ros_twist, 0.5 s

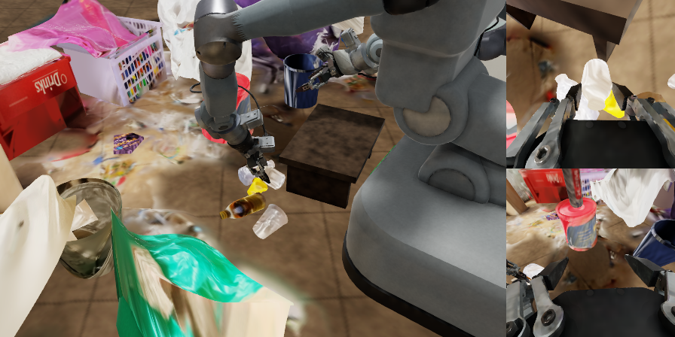R 415 -220 212, 80 10 -60, 13 -99 1, 101. L 362 53 39, -27 -42 -87, -61 77 -18, 51. Camera -255 994 928, 46 -65 -61, -81 -58 0

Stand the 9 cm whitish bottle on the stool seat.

right_twist: {linear: {x: 0.000, y: 0.000, z: 0.000}, angular: {x: 0.00, y: 0.00, z: 0.00}}
right_gripper: {position: 0.101}
left_twist: {linear: {x: 0.052, y: -0.007, z: 0.141}, angular: {x: 0.00, y: -0.09, z: -0.02}}
left_gripper: {position: 0.011}
